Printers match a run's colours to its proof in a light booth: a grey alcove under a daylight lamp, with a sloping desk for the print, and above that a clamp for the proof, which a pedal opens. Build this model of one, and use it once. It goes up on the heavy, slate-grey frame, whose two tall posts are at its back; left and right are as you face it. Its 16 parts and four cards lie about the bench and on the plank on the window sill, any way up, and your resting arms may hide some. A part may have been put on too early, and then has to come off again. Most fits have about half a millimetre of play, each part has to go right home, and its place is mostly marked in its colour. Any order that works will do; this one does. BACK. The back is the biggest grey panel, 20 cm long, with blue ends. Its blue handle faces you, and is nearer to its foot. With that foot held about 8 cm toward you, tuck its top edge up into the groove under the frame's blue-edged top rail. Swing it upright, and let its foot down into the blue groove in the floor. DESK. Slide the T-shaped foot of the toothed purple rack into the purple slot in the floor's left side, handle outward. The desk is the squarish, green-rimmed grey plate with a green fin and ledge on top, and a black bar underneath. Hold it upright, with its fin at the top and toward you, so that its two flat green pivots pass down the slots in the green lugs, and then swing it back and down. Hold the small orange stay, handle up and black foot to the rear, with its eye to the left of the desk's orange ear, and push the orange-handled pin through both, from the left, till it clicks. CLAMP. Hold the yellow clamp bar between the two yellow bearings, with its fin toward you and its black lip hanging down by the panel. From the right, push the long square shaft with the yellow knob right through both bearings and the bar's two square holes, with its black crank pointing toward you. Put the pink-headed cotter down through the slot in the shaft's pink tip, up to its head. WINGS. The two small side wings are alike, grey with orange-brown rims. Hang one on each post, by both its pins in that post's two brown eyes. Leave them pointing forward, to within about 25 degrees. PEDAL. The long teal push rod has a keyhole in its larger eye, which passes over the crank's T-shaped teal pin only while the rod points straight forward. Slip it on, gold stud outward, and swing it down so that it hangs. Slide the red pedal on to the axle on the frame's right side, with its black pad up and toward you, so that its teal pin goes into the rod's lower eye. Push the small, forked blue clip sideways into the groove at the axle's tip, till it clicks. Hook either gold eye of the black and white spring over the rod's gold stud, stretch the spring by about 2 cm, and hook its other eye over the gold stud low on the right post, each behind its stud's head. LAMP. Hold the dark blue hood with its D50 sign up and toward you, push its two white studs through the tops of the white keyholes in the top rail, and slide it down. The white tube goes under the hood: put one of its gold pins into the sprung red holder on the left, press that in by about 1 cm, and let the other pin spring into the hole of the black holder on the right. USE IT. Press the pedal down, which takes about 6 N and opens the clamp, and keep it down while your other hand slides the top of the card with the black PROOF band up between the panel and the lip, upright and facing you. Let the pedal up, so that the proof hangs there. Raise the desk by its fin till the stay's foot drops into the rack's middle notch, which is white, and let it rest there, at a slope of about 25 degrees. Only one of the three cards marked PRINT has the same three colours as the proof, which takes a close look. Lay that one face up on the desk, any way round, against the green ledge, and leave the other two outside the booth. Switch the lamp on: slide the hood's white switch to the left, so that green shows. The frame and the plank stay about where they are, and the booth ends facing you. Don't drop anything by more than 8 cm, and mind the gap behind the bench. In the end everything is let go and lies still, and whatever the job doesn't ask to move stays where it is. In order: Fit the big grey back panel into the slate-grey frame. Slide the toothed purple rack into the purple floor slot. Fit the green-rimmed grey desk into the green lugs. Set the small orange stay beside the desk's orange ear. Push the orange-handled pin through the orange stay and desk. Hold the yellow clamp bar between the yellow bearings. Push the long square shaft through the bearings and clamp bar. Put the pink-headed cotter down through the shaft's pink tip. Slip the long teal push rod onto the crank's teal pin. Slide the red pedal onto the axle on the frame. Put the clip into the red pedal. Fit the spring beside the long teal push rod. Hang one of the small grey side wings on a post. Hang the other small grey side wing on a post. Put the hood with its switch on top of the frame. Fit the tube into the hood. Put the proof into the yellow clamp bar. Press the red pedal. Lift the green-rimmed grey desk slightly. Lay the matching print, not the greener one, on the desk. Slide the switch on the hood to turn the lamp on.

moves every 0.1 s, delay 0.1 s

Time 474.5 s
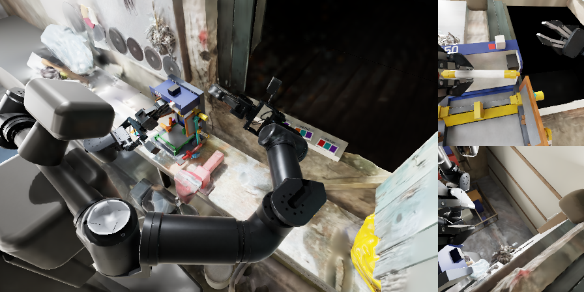C551 R496612401415462538516550585028e529619298 L452648428575458551519587545013e343650417

hold
R496513501497501498500e500503498
R484547500491503491500e500509491
R471584495484504483500e499515483
R463607486481505479500e498519477
R462606477483505479500e497519474
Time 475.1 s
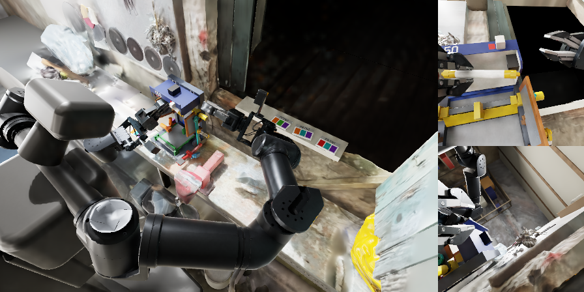C551 R488636401413486547531557576028e529622294 L452647428575458551519587545013e343650417

R468587473487503483500e497516476
R479554478492501490500e498510484
R491521490497501497500e499504492
R499504497
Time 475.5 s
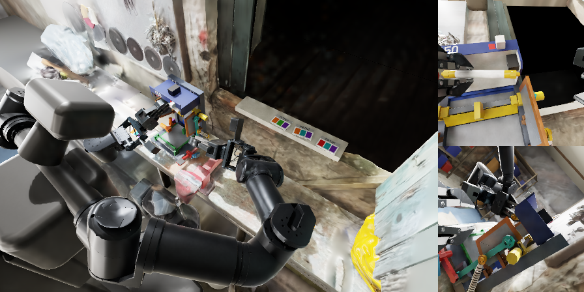C551 R477665393414512550546560565028e528628287 L452647428575458551519587545013e343650417

hold
hold
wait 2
L499500501
L497500502
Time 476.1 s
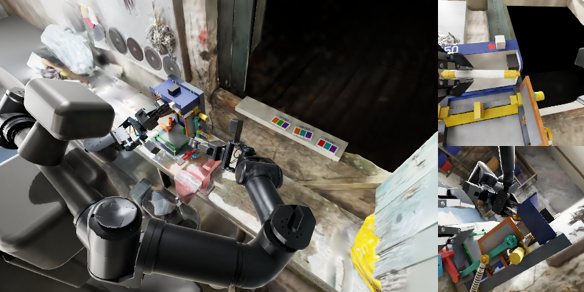C551 R477666392415512551547560565028e528628286 L452648428575458551519587545013e343650417

L498499502
L498500502
L497500501e492505493
L497500501e491505492
